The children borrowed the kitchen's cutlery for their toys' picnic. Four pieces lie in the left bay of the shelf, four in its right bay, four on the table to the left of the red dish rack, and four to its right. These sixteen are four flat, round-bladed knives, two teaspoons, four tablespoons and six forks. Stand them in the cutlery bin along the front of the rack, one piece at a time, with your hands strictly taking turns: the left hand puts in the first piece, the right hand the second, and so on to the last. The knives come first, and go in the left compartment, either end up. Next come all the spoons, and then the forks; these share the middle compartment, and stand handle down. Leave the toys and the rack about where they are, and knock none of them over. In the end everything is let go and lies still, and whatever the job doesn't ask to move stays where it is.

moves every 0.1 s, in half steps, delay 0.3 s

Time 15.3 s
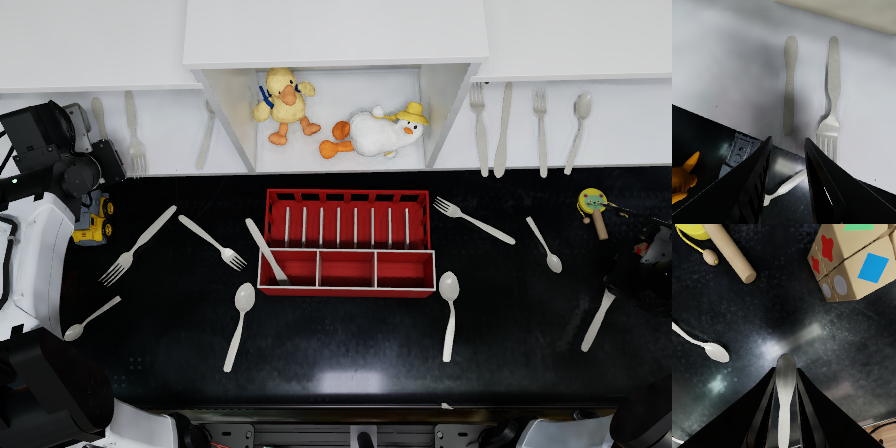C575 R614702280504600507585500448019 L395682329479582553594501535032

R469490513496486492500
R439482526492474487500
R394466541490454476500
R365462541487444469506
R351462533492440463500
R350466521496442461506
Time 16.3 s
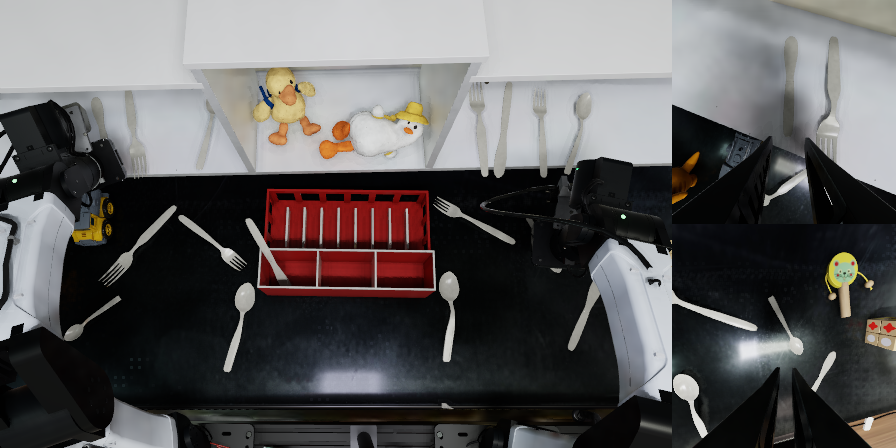C575 R583690294520597516598481491010 L395682329479582553594501535032

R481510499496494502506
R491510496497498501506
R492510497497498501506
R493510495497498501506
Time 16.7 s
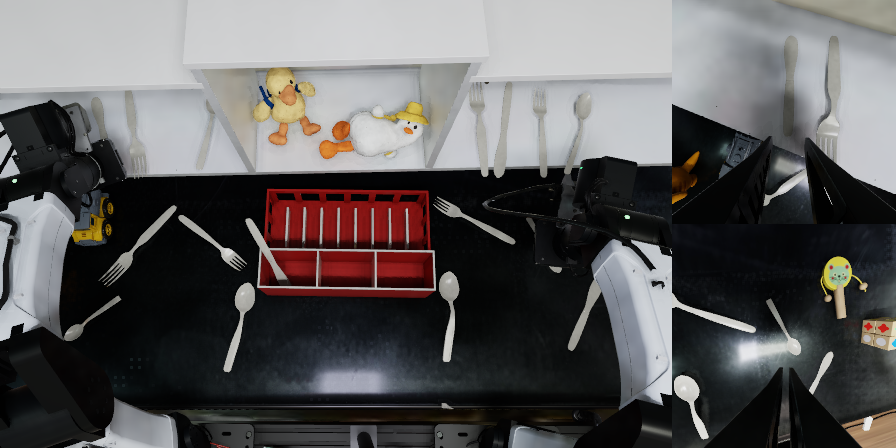C575 R586690294521597515597481488004 L395682329479582553594501535032

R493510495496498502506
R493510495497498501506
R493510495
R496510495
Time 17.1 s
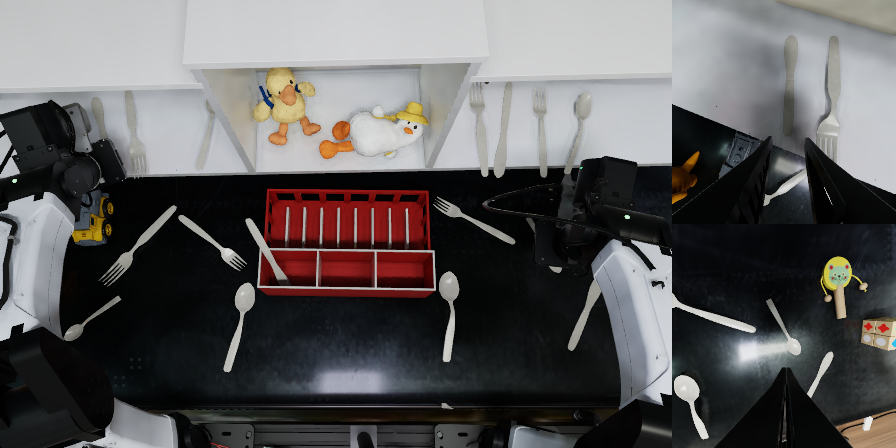C575 R586690294521597515597481488000 L395682329480582553594501535032

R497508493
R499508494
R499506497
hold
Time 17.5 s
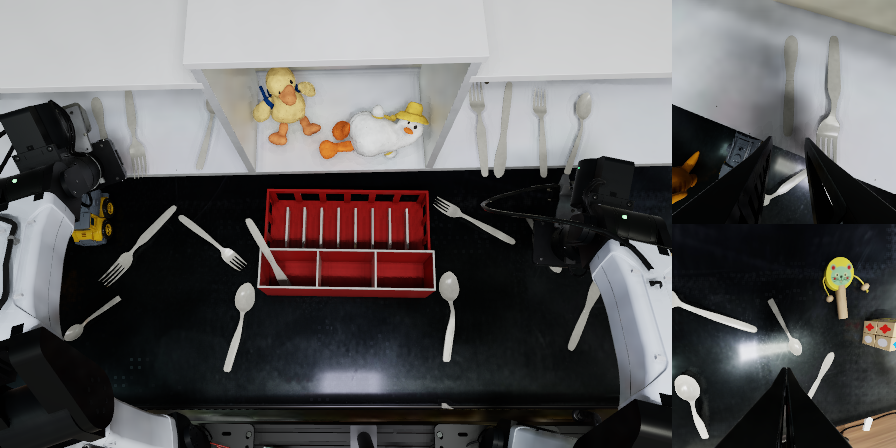C575 R585690294520597514598481489000 L395682329480582553594501535032

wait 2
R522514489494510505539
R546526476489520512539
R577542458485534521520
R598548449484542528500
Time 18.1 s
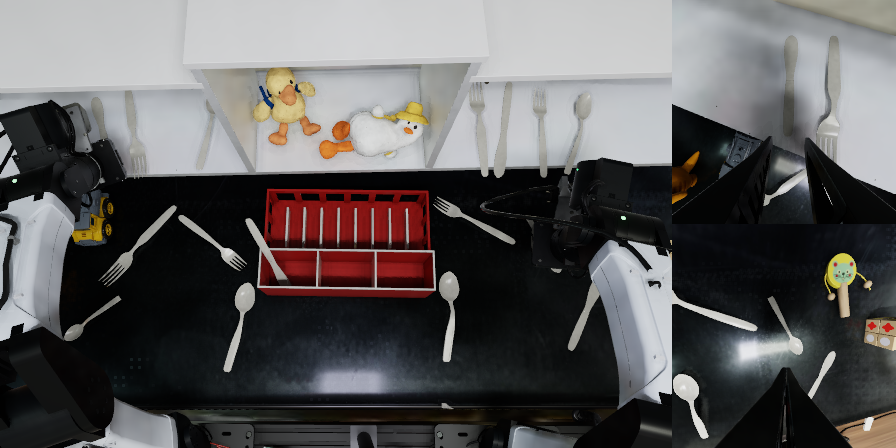C575 R585691293520597514598481489019 L395682329480582553594501535032

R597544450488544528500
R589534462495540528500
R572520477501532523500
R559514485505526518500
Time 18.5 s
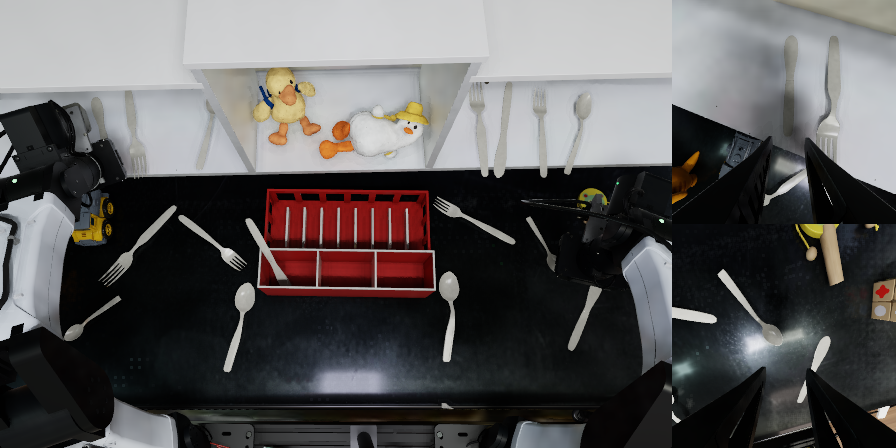C575 R600700283510599499594490468038 L395682329480582553594501535032

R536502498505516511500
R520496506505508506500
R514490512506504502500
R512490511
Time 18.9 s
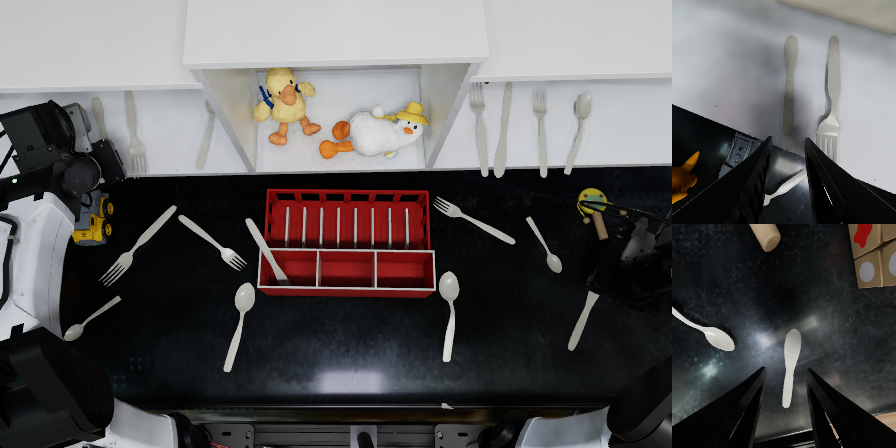C575 R609705278500600496588498453038 L395682329480582553594501535032

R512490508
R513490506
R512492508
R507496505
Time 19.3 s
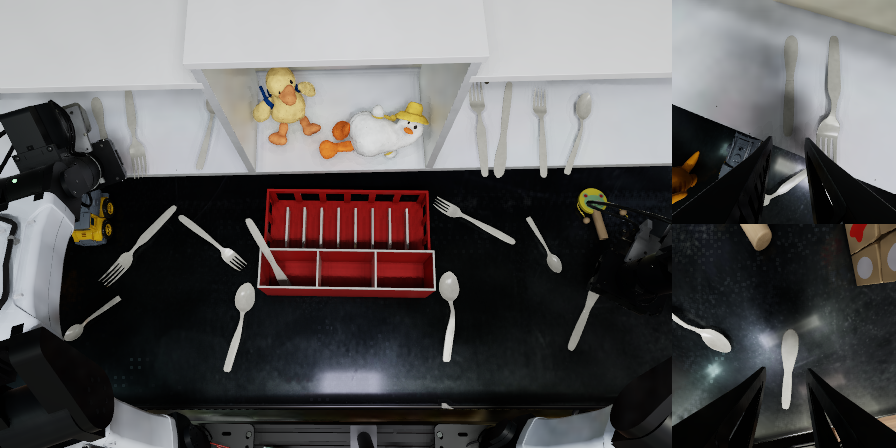C575 R609705278499600497588499453038 L395682329480582553594501535032

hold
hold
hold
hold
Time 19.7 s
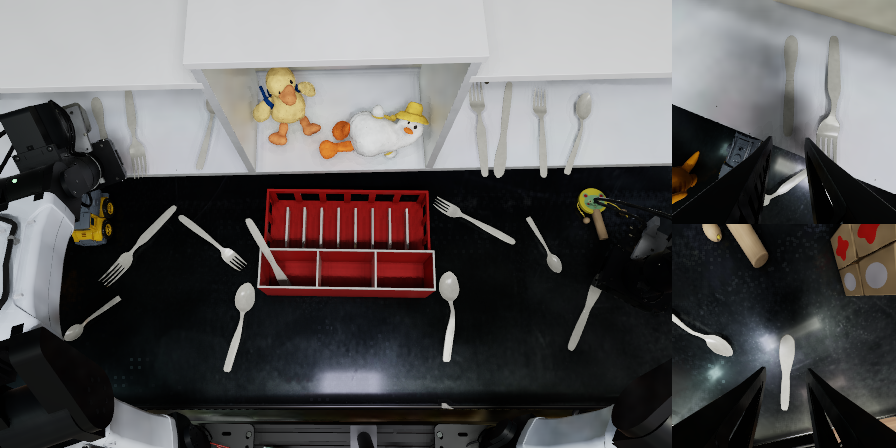C575 R611704279499600499588500452038 L395682329480582553594501535032

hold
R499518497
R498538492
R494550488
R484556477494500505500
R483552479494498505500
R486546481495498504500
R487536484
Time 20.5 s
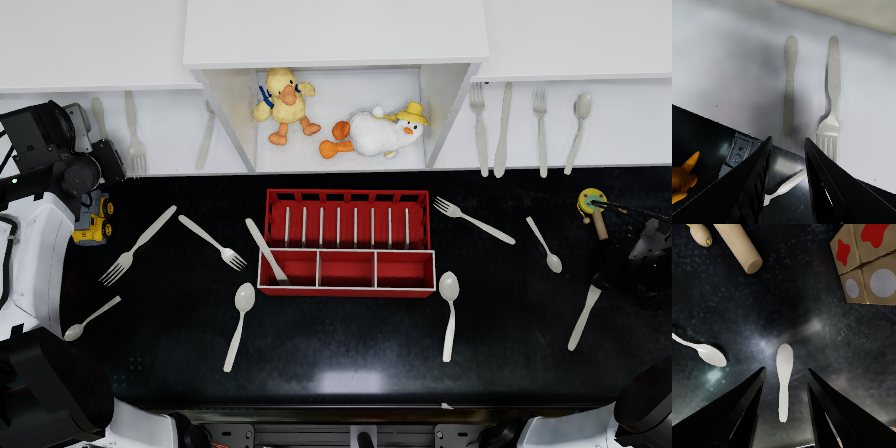C575 R612708280500600500588500452038 L395682329480582553594501535032

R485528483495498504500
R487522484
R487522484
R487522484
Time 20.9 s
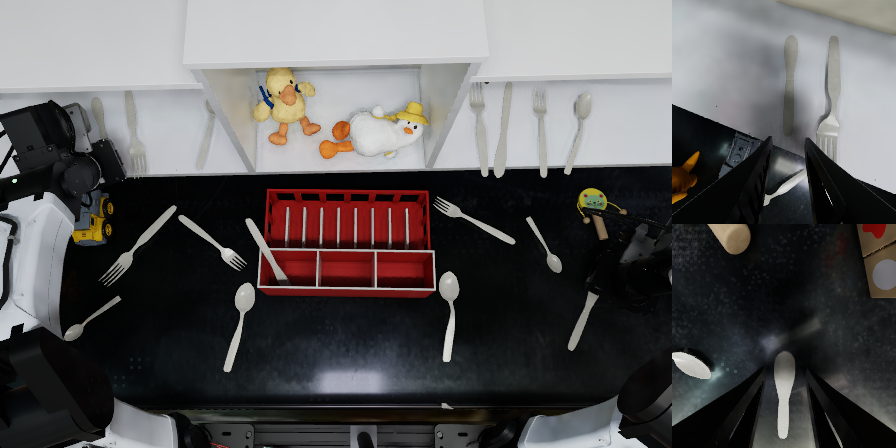C575 R611712280500600500588500452038 L395682329480582553594501535032

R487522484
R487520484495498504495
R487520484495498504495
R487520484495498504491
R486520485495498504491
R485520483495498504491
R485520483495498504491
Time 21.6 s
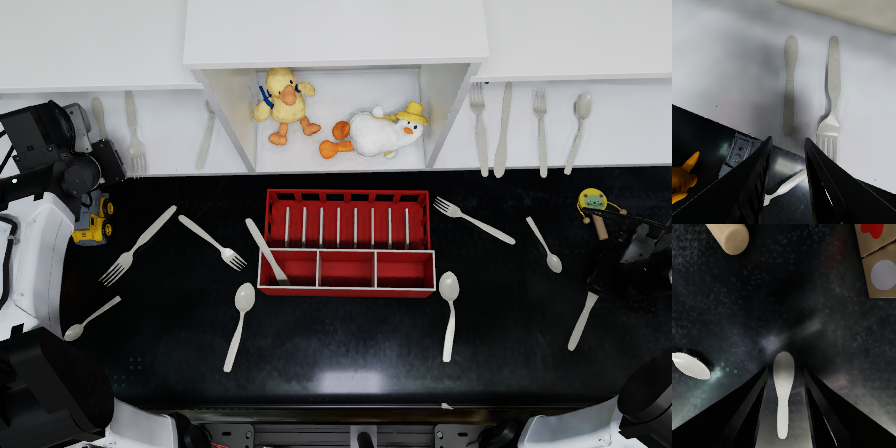C575 R612712280500600500587500452031 L395682329480582553594501535032

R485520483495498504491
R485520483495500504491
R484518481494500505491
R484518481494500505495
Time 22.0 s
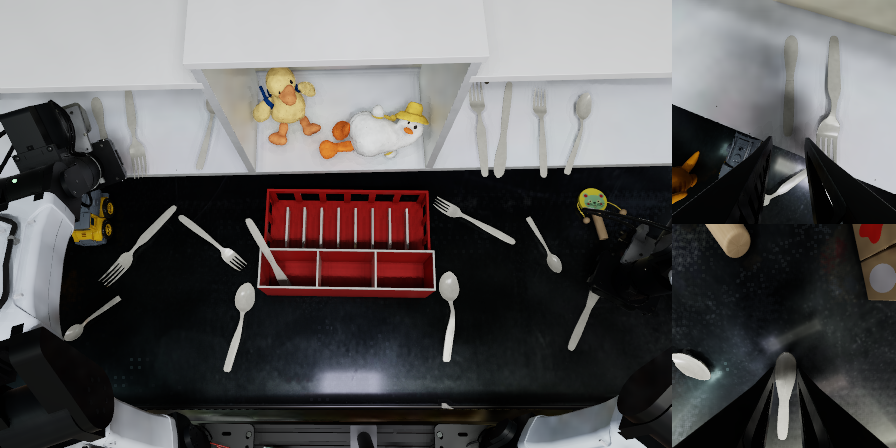C575 R612712280500600501588500452020 L395682329480582553594501535032

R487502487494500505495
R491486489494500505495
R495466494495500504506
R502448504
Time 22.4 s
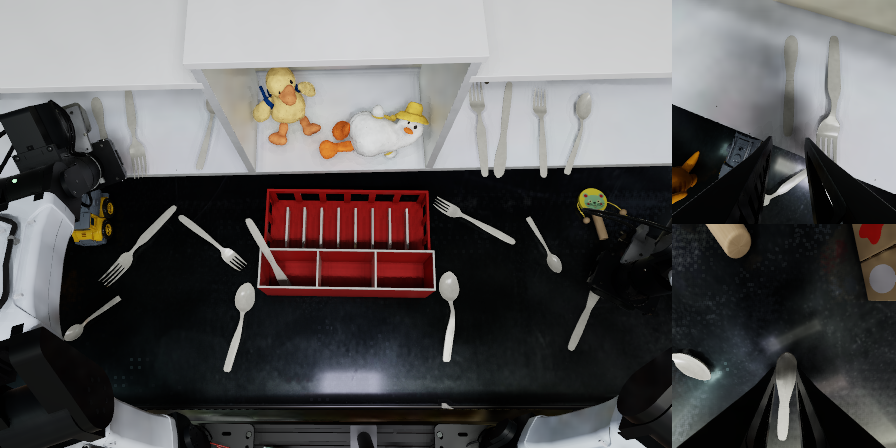C575 R612712280501600501588500452019 L395682329480582553594501535032

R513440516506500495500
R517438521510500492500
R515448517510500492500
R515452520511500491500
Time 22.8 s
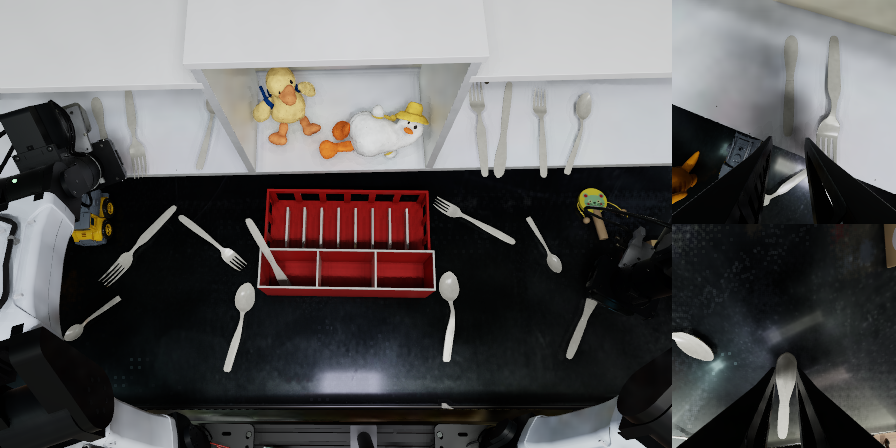C575 R609710277495600494588501452019 L395682329480583553594501535032

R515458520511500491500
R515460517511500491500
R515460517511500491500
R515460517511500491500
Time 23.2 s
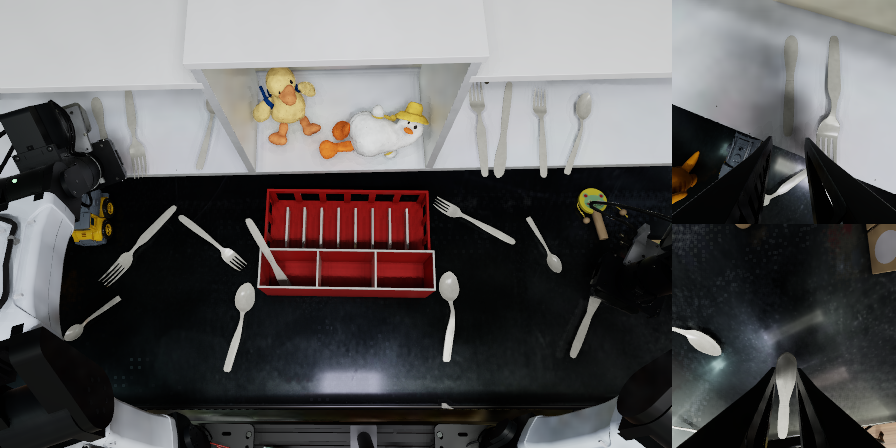C575 R609708277495600494588502452019 L395682329480583553594501535032

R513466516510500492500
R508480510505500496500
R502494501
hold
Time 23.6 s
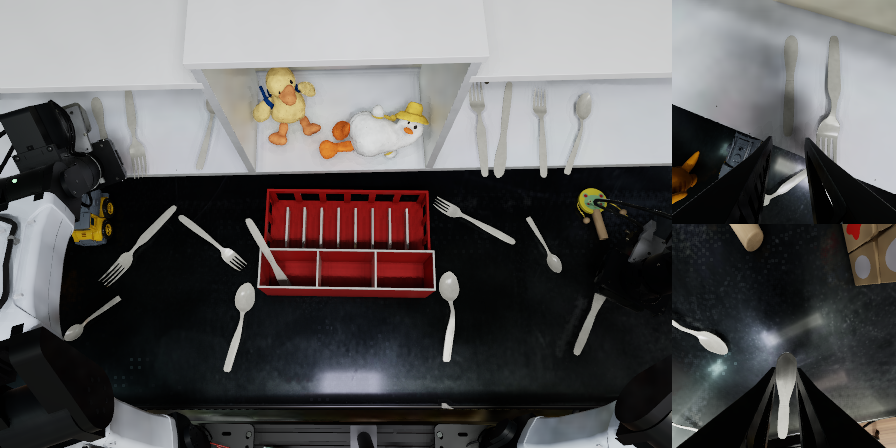C575 R611704279498600498588501452019 L395682329480583553594501535032

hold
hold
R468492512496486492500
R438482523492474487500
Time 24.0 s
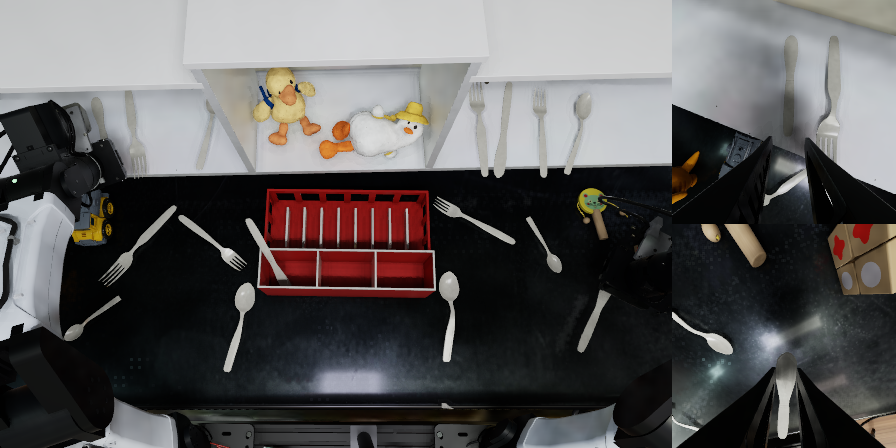C575 R611703279499600499588501452019 L395682329480583553594501535032

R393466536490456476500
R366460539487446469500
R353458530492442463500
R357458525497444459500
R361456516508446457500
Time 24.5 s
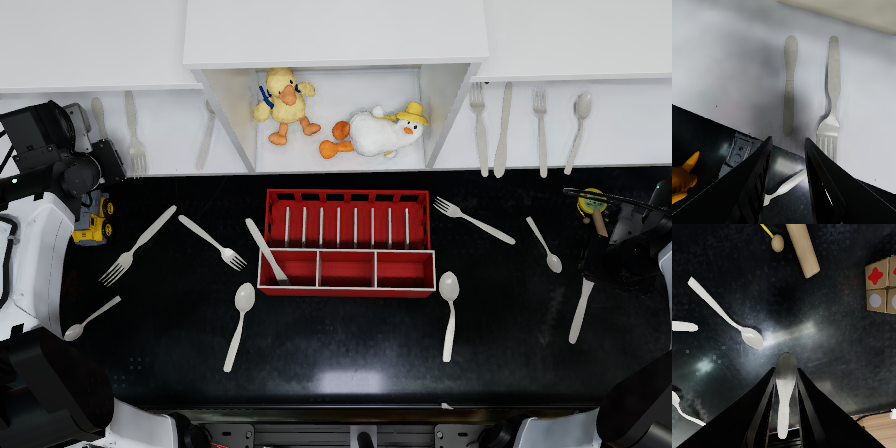C575 R596696287507600499596493474019 L395682329480583553594501535032

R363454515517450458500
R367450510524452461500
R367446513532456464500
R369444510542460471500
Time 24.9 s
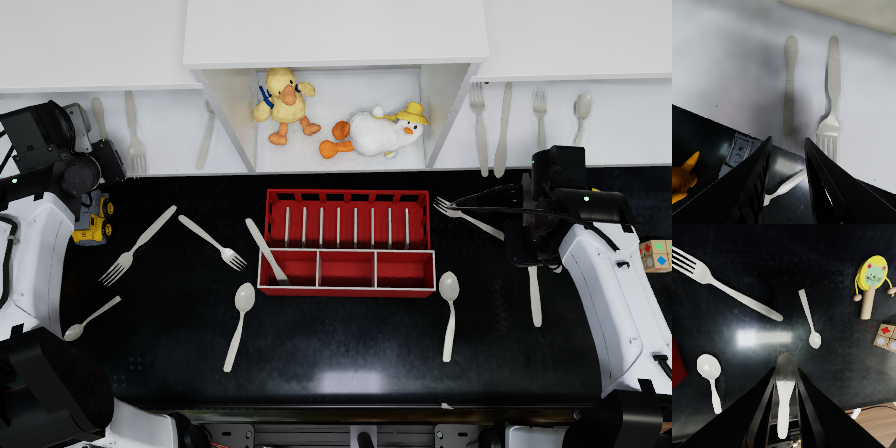C575 R568687293524597510596475510019 L395682329480583553594501535032

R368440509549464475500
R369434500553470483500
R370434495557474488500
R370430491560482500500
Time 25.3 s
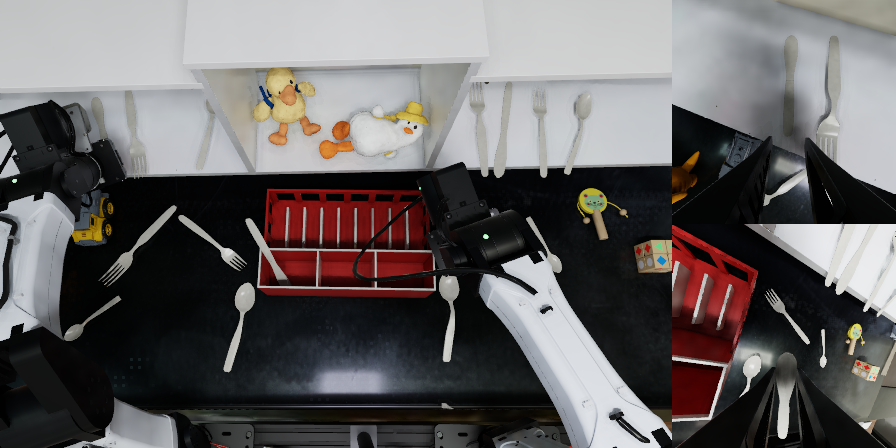C575 R541676296527588539586460532019 L395682329480583553594501535032

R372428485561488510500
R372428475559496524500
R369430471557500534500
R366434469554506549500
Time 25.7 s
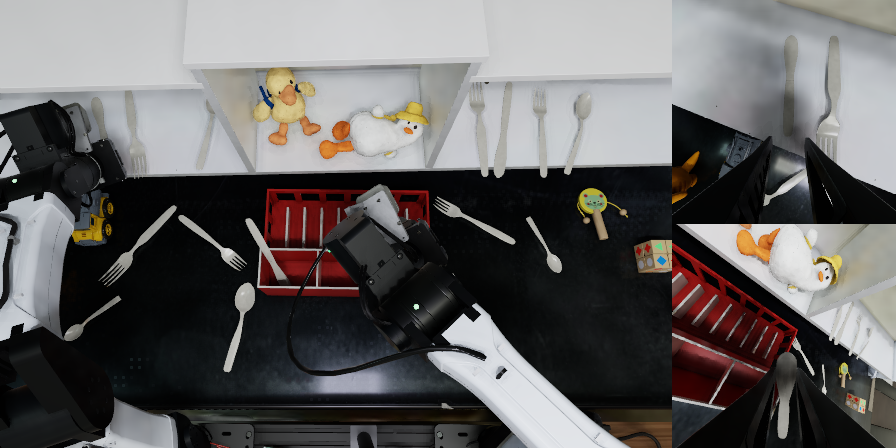C575 R514664295513572568580452536019 L395682329480583553594501535032

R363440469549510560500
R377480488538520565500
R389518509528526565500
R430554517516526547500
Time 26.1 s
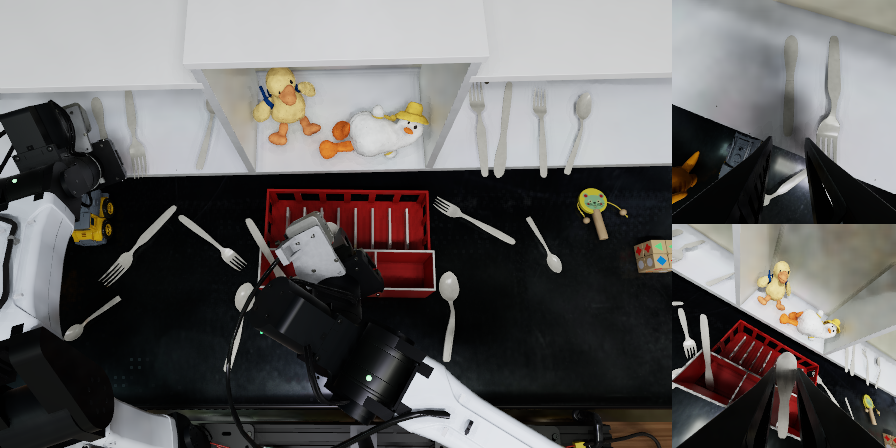C575 R488651289491550586590467529019 L395682329480583553594501535032

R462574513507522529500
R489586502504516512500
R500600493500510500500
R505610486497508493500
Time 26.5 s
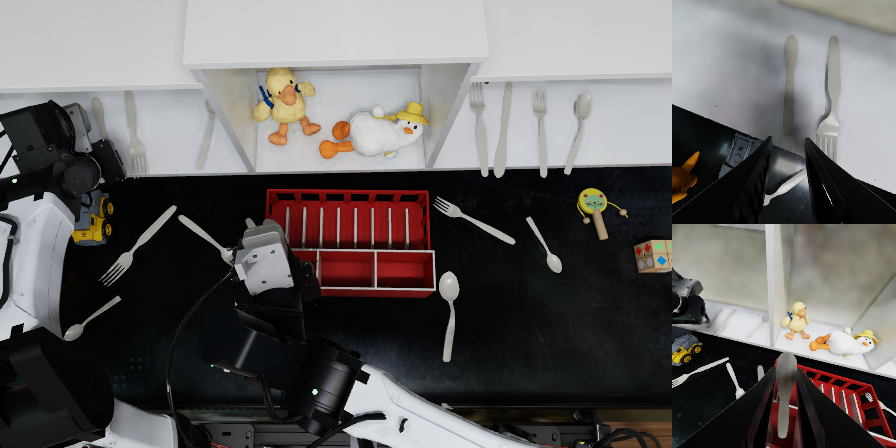C575 R472652292484535592598496519019 L395682329480583553594501535032

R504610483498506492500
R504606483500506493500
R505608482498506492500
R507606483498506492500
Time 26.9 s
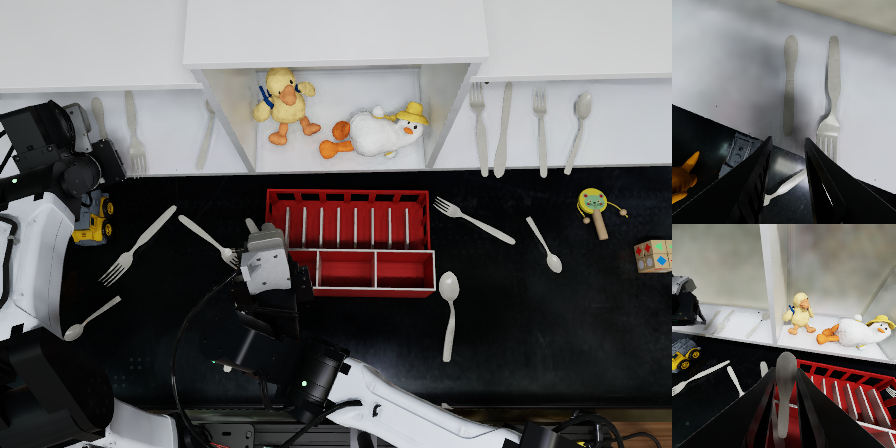C575 R471663292485534593599499516019 L395682329480583553594501535032

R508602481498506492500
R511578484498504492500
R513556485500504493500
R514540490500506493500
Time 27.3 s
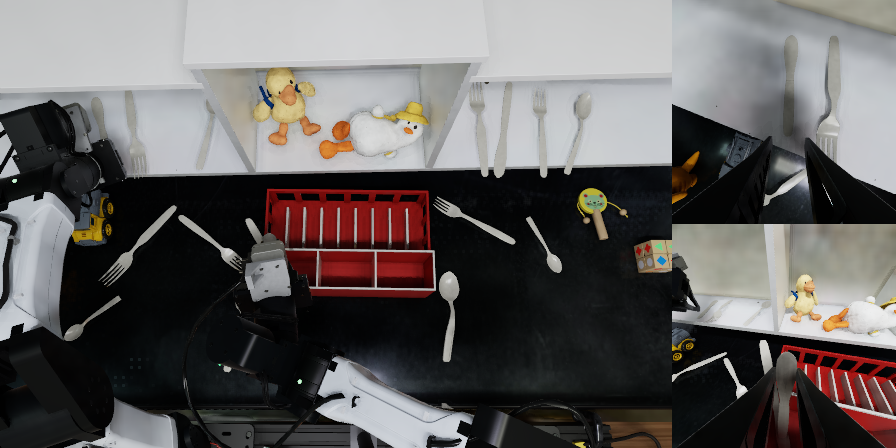C575 R470675291485534593599499516019 L395682329480583553594501535032

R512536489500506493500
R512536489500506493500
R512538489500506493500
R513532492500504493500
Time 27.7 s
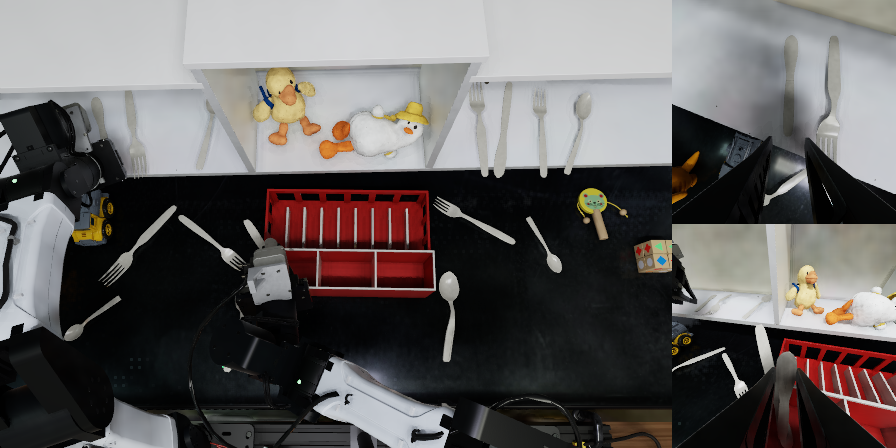C575 R470677291485534593599499516019 L395682329480583553594501535032

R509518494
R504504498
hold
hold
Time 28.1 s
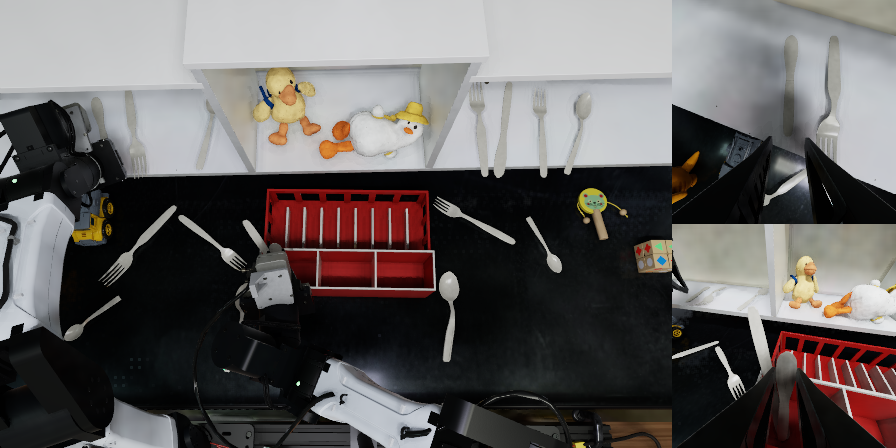C575 R472682289488535593599496514019 L395682329480583553594501535032

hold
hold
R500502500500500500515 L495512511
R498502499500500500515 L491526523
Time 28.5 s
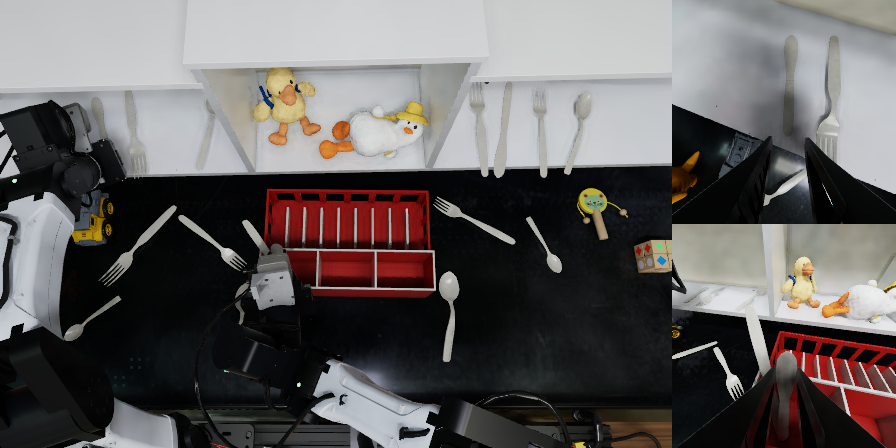C575 R472681289488534593599496514019 L395682329480583553594501535032

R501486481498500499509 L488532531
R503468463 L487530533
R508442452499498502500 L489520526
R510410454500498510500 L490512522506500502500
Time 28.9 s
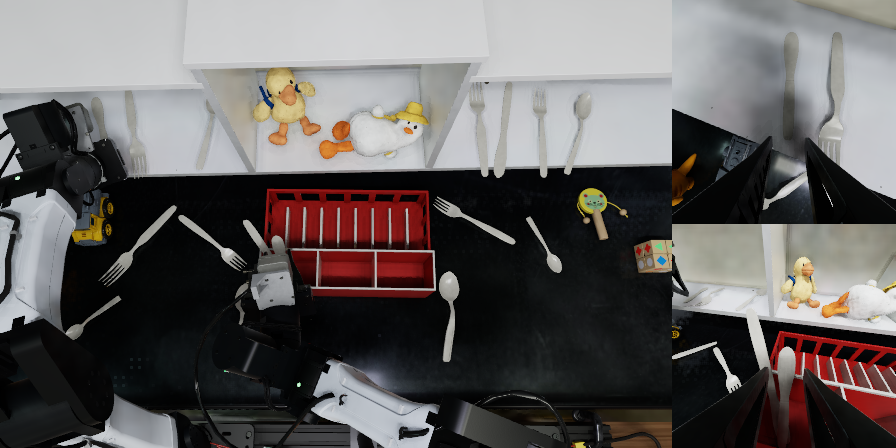C575 R472682289489535593599494514033 L395686331480584551594501535032

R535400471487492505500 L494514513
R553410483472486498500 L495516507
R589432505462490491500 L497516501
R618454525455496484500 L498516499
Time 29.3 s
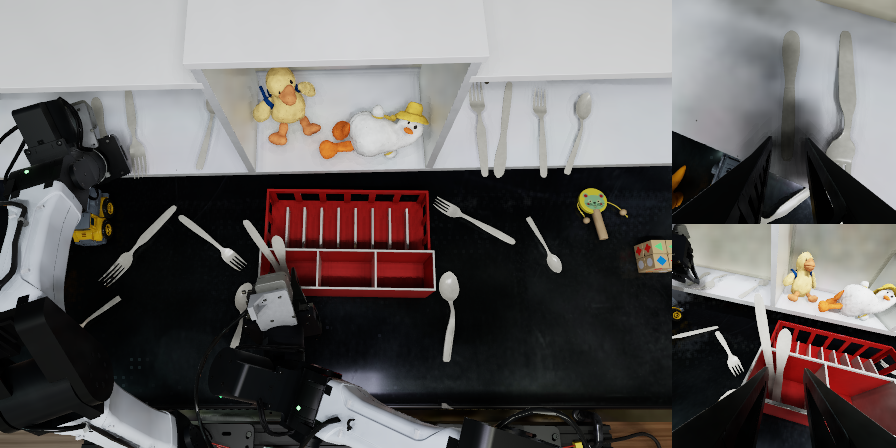C575 R476678280491541591597484517033 L394688335479582553594501535032

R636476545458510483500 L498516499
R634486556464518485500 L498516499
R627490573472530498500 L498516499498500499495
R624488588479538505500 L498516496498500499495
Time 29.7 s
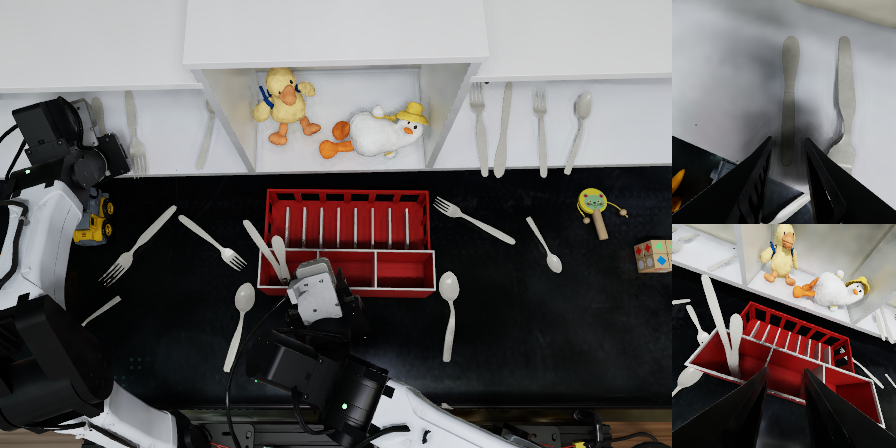C575 R499674282502562579594473519033 L393688335479582554594501535032

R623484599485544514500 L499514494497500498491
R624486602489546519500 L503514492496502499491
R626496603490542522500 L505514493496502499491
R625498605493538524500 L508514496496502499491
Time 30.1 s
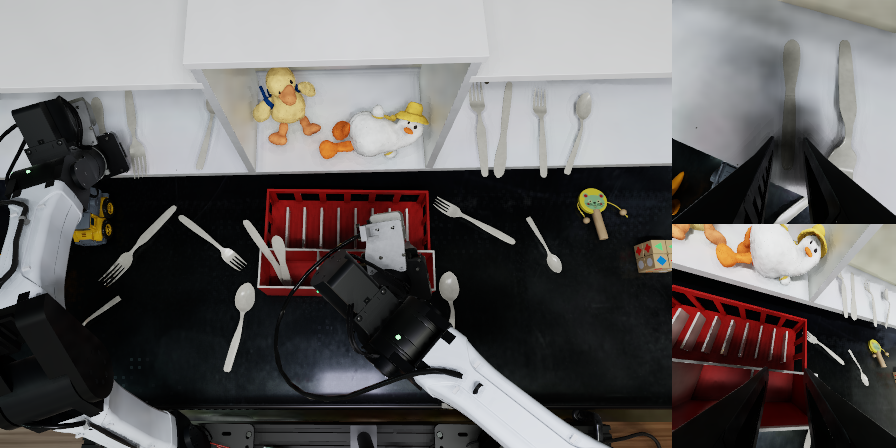C575 R524676296523571566596471498033 L393688336479581555594501535025

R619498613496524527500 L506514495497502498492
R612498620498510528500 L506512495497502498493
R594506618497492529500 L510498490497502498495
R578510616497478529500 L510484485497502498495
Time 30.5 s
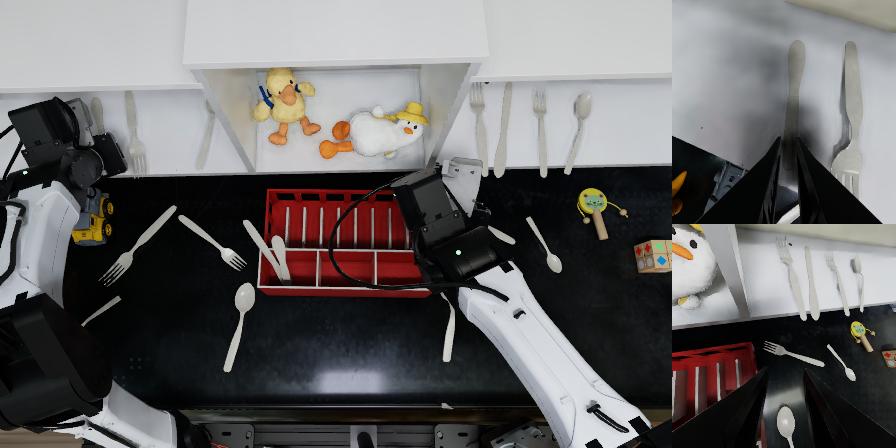C575 R549679313534577554593479471033 L392688336478581554593501536012

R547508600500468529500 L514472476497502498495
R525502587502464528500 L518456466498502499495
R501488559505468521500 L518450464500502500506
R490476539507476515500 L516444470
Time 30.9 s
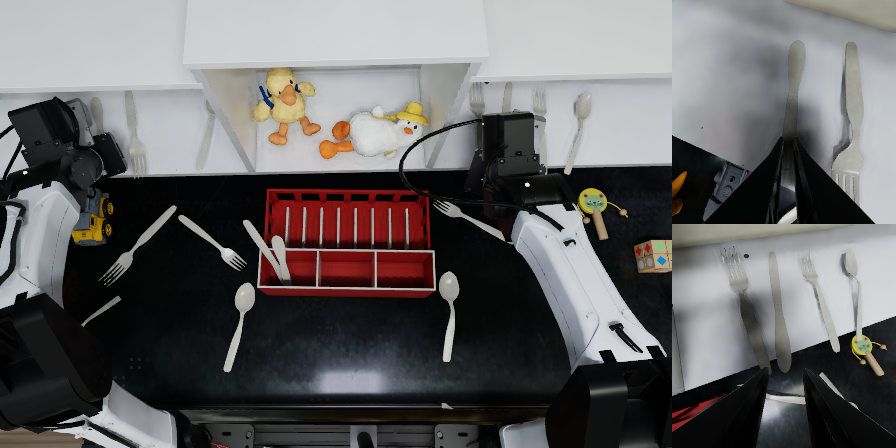C575 R567684330525583550594491469033 L392688335478582554593501536010

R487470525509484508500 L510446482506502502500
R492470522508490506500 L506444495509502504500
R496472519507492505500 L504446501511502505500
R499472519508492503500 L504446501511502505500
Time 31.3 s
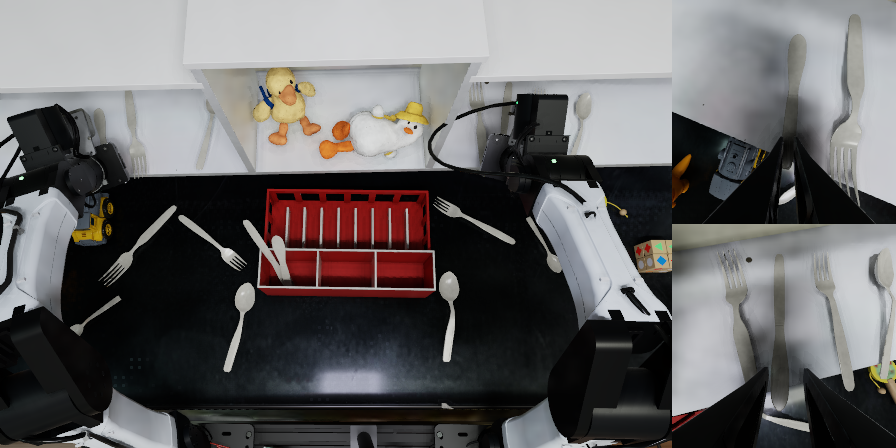C575 R567686335514585551598498478033 L394688329480585549593501536010

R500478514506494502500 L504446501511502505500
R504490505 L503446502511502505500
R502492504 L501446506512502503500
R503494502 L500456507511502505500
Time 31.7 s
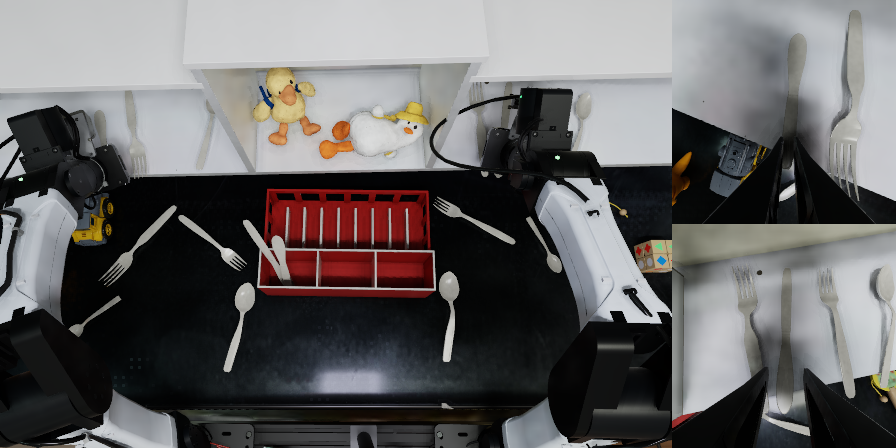C575 R567684337511584554598499481033 L394688328480585549593501536010

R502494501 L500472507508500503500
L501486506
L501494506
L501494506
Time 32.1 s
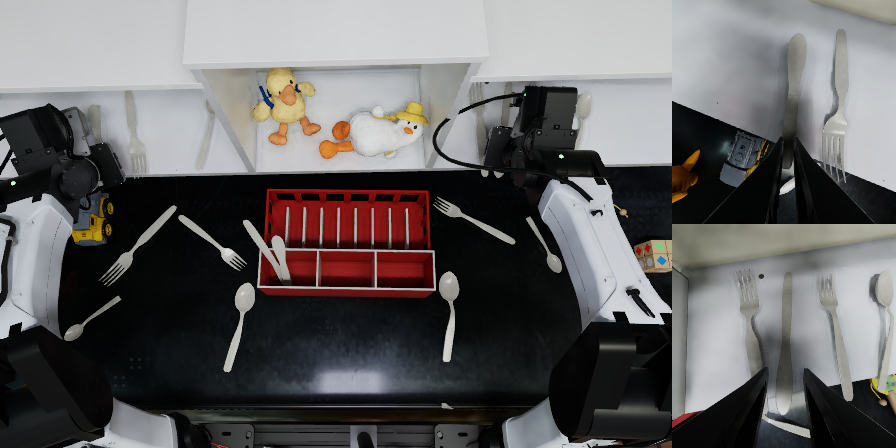C575 R567683337510583554598499482033 L394682328479583552594501535010

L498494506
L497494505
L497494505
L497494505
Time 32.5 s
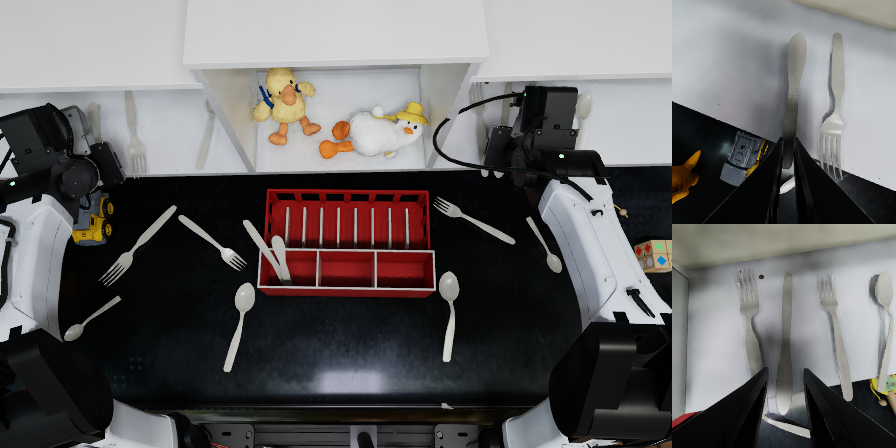C575 R567683337510583554598499482033 L395682329479583552594501535010

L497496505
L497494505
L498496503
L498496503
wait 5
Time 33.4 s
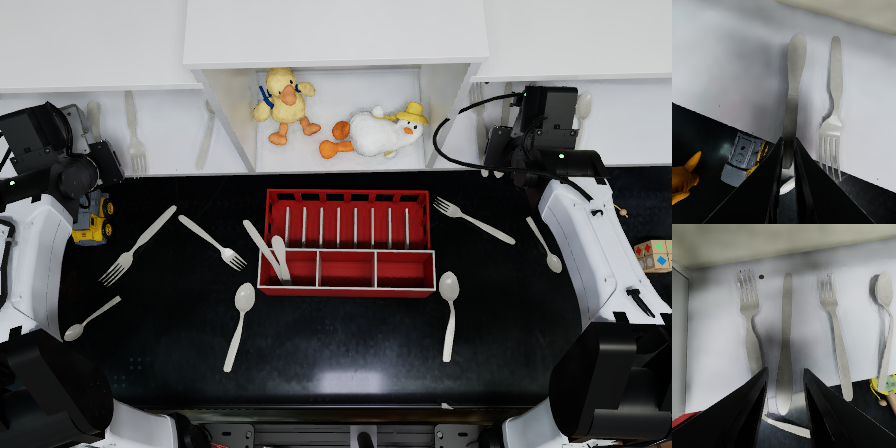C575 R567683337510583554598499482033 L395682329479582553594501535010

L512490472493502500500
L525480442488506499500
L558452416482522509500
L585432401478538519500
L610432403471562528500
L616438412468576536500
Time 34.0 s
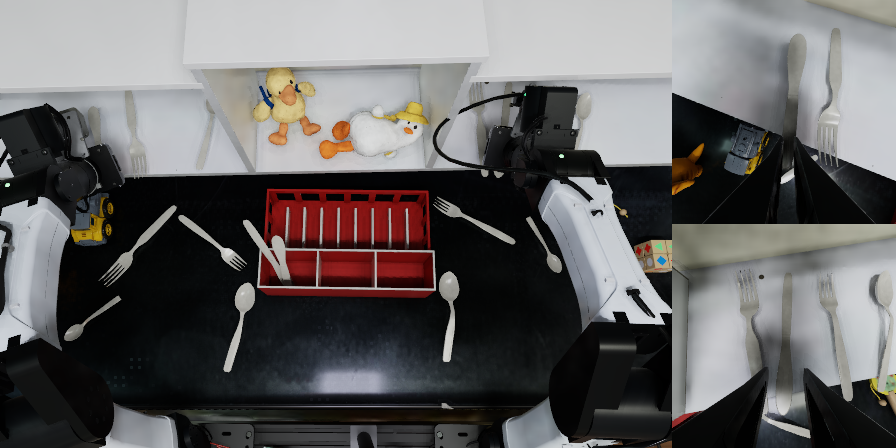C575 R567683337510583554598499482033 L398677323481584550594502533010

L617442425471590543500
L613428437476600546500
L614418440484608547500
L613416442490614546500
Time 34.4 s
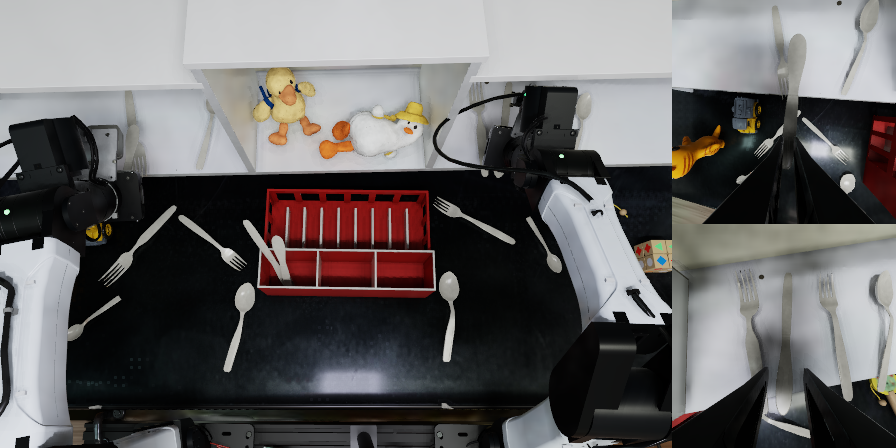C575 R567683337510583554598499482033 L420664308487590543599516496010

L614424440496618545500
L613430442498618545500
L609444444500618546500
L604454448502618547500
